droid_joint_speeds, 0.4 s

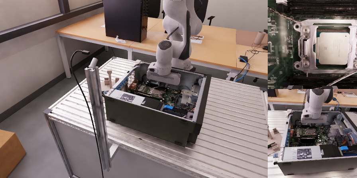R joints 17 8 6 -170 -5 170 46, 254 120 68, -13 -6 -99, 46 -89 -1, 20. Camera 958 737 702, -49 -64 -59, -79 61 0

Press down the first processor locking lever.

[0.08, 0.10, -0.07, 0.02, -0.02, 0.08, 0.03, 0.72]
